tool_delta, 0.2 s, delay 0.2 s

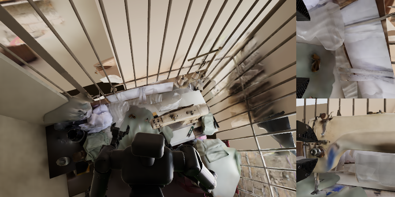R 139 1321 155, -44 -2 90, 0 100 2, 33. L -214 1274 234, 14 57 81, 98 1 -18, 105. Camera 1454, 1 94 35, 100 -1 0

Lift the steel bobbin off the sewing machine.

R520441482511511429501
